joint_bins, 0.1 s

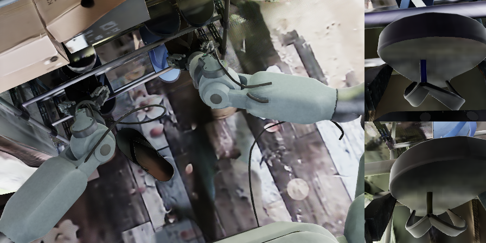R joints -10 53 -48 99 -85 17 -59, 606 -94 311, 72 7 -69, -9 100 0, 91. L joints 17 -38 43 -107 85 -11 61, 572 221 303, 73 8 -68, -10 99 1, 94. Camera 159 53 1339, 22 -7 -97, -31 -95 0

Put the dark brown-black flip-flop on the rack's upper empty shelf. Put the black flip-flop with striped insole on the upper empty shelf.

129 129 128 126 130 130 128 131 127 127 128 130 126 125 128 132
